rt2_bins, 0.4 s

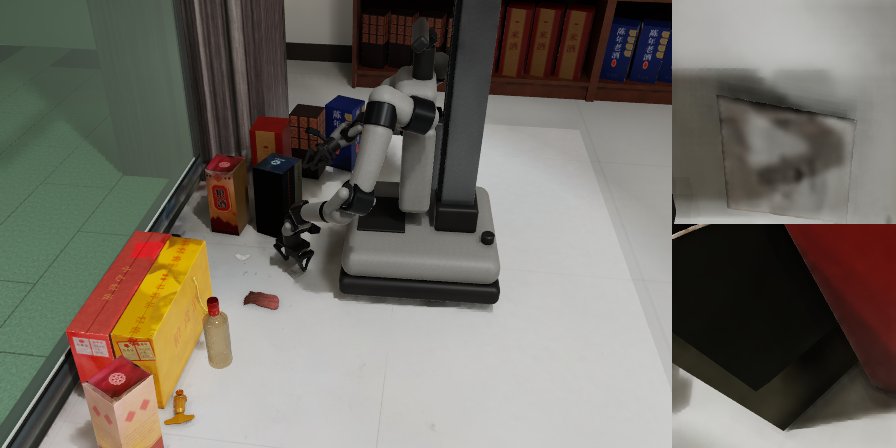R 405 -295 183, 65 59 -47, 45 -80 -38, 90. L 401 91 37, -6 -6 -100, -78 62 1, 82. Base. Camera 88 1803 1379, 9 -82 -56, -99 -10 0

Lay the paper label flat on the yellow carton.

0 128 128 128 128 128 128 1 128 129 120 128 128 128 23 128 128 128
